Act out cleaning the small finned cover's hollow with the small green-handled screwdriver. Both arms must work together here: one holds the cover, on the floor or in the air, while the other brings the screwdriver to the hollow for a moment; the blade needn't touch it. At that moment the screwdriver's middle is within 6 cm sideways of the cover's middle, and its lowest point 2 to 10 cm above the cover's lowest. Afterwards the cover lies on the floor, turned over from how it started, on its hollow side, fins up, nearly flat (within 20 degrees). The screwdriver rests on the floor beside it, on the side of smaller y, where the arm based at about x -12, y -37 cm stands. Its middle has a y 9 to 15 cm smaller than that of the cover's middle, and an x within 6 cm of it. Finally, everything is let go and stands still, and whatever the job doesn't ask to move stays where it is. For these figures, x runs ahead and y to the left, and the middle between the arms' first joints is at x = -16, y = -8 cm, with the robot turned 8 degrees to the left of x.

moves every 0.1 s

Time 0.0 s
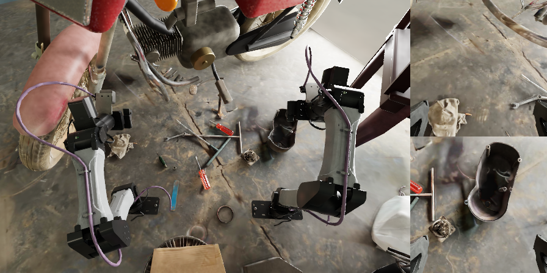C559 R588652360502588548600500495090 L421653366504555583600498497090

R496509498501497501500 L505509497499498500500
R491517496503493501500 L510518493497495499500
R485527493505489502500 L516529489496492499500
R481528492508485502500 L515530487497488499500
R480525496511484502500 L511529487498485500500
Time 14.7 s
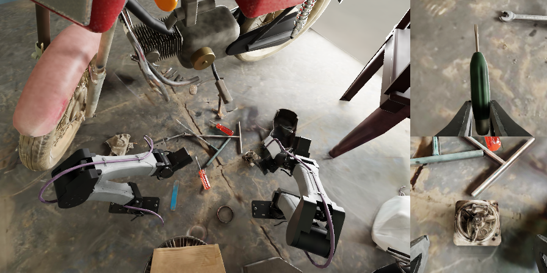C559 R563707347451568554573499568089 L457711344479579558592495540015

R498514512511499504500
R498519510510500503500
R499519511509501502500
R498515514509502501500
R497514514507502500500
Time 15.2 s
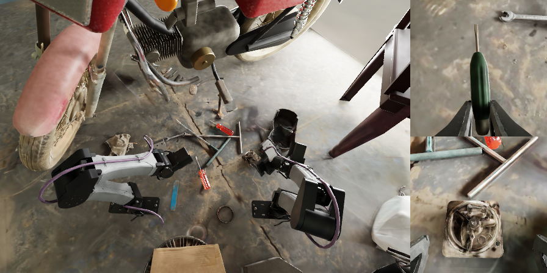C559 R561715349448563558573498568089 L457711344479579558592495540015

R494514513506502500500
R495514512504502500500
R498510510504503499500
R500508509503503499500
R500508506502503498500
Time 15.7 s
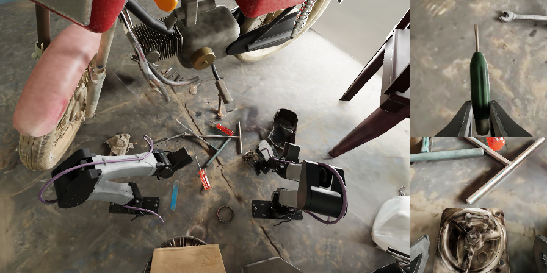C559 R559720352446560559572498569089 L457711344479579558592495540015

R499511503
R500509500500503498500
R500509499499503499500
R500510498498503499500
R499512496497502499500
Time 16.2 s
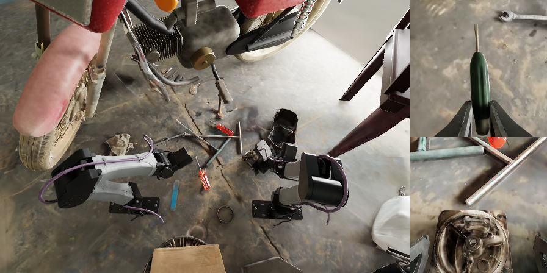C559 R558722353446560559573499569089 L457711344479579558592495540015

R500511494497502499500
R501509494497502499500
R501507494497502499460
R501507495498502499460
R502507495498502499460
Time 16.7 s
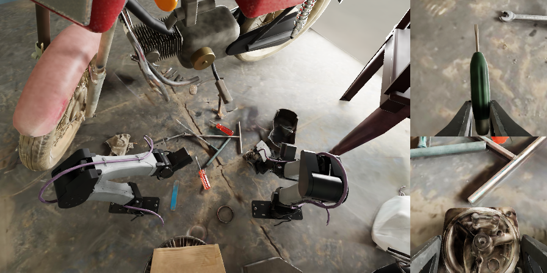C559 R557723353445561557573500569067 L456711344479579558592495540015

R502506495498502499460
R502506495498502499460
R501506495498502499460
R501506495498502499490
R502506495498502499490
R502506495498502499490
R502506495498502499490
R502506495
R501506495498502499490
R501506495
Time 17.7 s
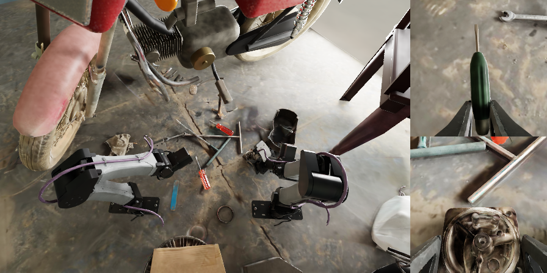C559 R557723352445561558573500568067 L456711344479579558592495540015

R502506495498502499490
R502506495497501498490
R501506495497501498490
R501506495497501499490
R501506495497501499490
R501506495497501499490
R501506495497501499490
R501506495497501499490
R501506495497501499490
R501506495497501499490
R501506495497501499490
R501506496497501499490
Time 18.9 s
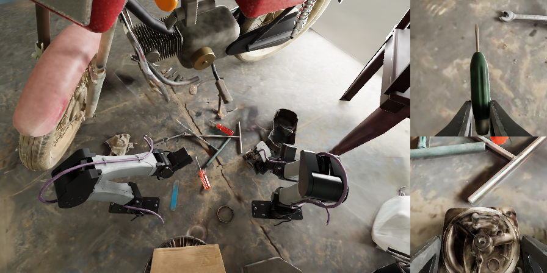C559 R557723352446560558573500568067 L456711344479579558592495540015

R501505495497501499490
R501505496497501499490
R501505496497501499514
R501505496497501499514
R501505496497501499513
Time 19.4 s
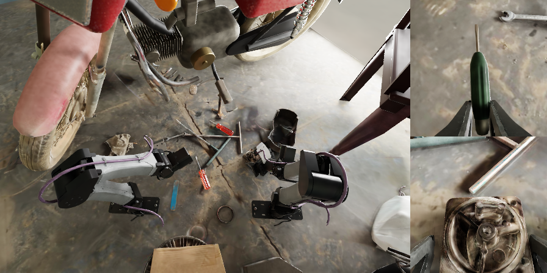C559 R558726350448564556574502567079 L456711344479579558592495540015

R499498502
R498493507504499501500
R498491508505498501500
R498493508505498502500
R498494508505498502500
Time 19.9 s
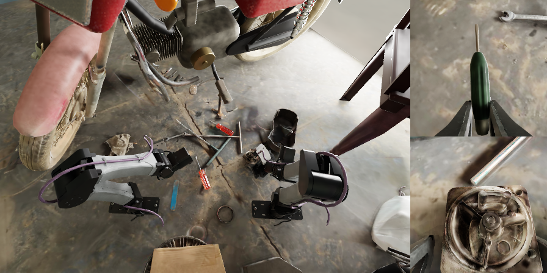C559 R558727349449566555575503566079 L456711344479579558592495540015

R499495508505498502500
R499495508505498501500
R499495506505498502500
R499495505504499502500
R499495505503499502500
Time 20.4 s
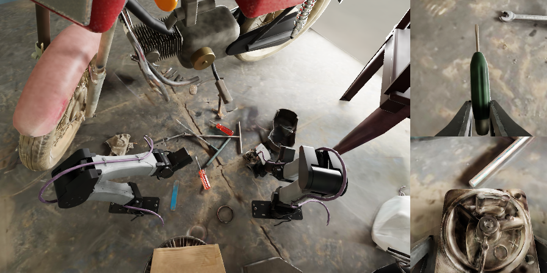C559 R558727350448565556574501567080 L457711344479579558592495540015

R499495504503499502500
R499495504503499502460
R499495504502499502460
R498495504502499502460
R499495504502499502460
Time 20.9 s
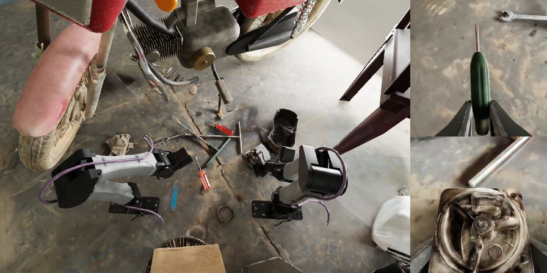C559 R558727350448564556574501567067 L457711344479579558592495540015

R499495504502499502460
R499495504502499502490
R499495504502499502490
R499495504502499502490
R499495504502499502490
R498495504
R498495504
R498495504
R498495504
R499495504
R498495504
R499495504
R499495504
R498495504
R498495504
R499495504
R499495504
R498495504
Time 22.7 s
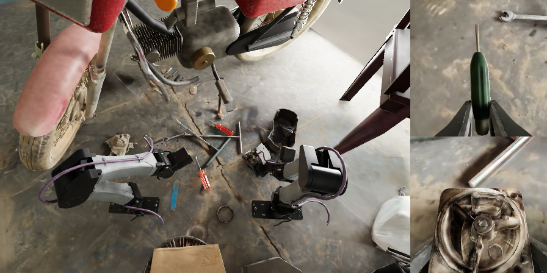C559 R558727350448564556574502567067 L457711344479579558592495540015

R498495504
R499495504
R499495504
R498495504
R498495504
R499495504
R499495504
R498495504
R498495504
R498495504
R498484504 L500498498499503500490
R499472504 L500497497498507501490
R492459504503496500490 L501494493497513501490
R486452505504493500490 L500493490495517502490
R485464501501493501490 L499497489494516503490
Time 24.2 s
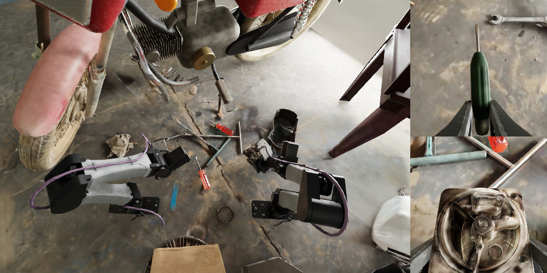C559 R556716352446562557572499569067 L457707344486579560595494531015

R474482495498489501490 L497501486492518505490
R464494492497484501490 L497503484491520506490
R465495496500484501490 L497504485492518505490
R464490504504484500490 L498503484492519504490
R462487508507483501490 L498504484491521505490
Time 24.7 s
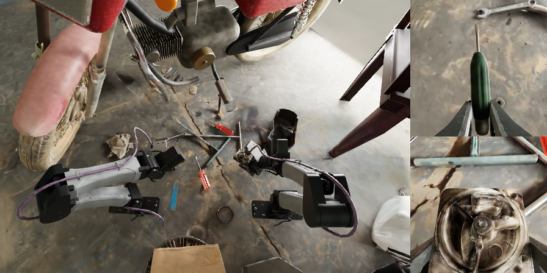C559 R544717345436567538556507582067 L458704341495581559599498511015

R465485511508485501490 L498505485491518505490
R464484513509484502490 L498504485491519505490
R460484513510483502490 L498503485491520505490
R464483514511485503490 L499502487492518503490
R461484512511483503490 L501500487493519502490
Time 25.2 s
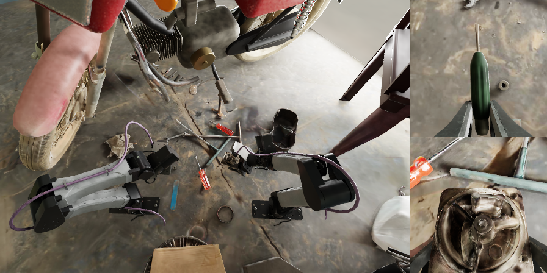C559 R531718343430568522537509592067 L456703337502584554600503491015

R458485511510481504490 L503499486492521503490
R461484511510483504490 L503499488493518502490
R458484509510482505490 L504497488493519501490
R455484506509480506490 L506494488493521500490
R459484506509481506490 L506494489494518499490
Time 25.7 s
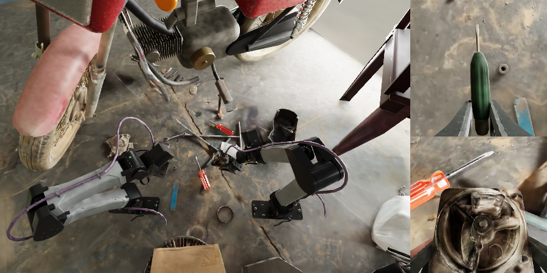C559 R518719344427568507517507598067 L455701334509588547595506471015

R456485505508480507490 L507493488494520500490
R455486501507478506490 L507494487493522500490
R459487499505481506490 L507494489494519499490
R457487497504479506490 L507493489494520499490
R456488495504478506490 L508492487494522499490
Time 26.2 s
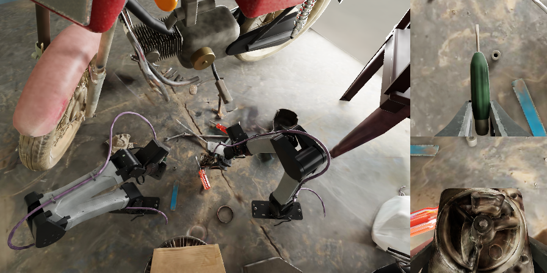C559 R505718344426567493495505600067 L455699330514591539587507452014

R460489495503480506490 L508492489495519498490
R458489493503479506490 L509492489495520498490
R458490491502479506490 L509493488494521498490
R461490493502481505490 L509494490495519498490
R462490492501481506490 L511496491495519498490
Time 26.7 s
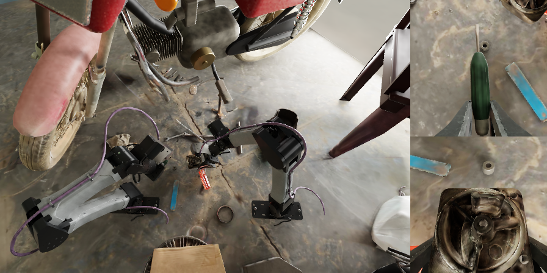C559 R490719343430567477472505596067 L456697328519593531576506435014

R468489491501483505490 L513498492494519498490
R471490492501485505490 L513498494495517497490
R476490491500487505490 L516501499496513496490
R481490492500490505490 L518503502498510496490
R484490493500491505490 L519505504498508495490
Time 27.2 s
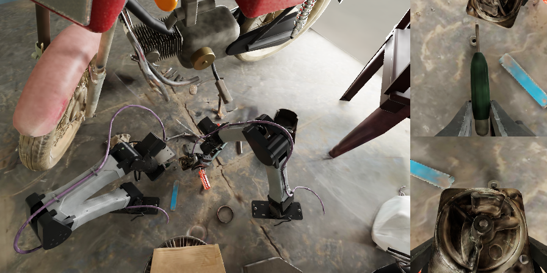C559 R483720343433567468460505592067 L457698326519596522566505425014

R485490494500492505490 L520504506500506494490
R486489495500494506490 L518501505500505493490
R488489495500495506490 L517502504501504494490
R489489495500496506490 L516504504500504494490
R489489496500496506490 L516505505500503494490
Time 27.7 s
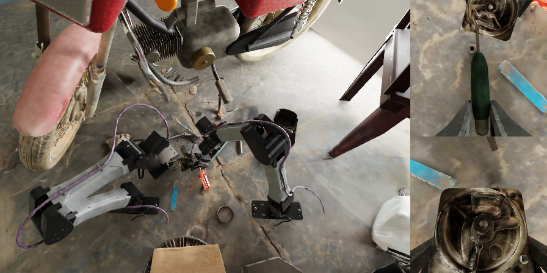C559 R482720342434567465458505590067 L460699328520596522564504423014

R489489496500496506490 L516506505500503494490
R489489496500496506490 L514505503500502494490
R489489497501496506490 L512504501499502495490
R489488497501496506490 L510503499499502495490
R489488497501496506490 L509503498499502495490
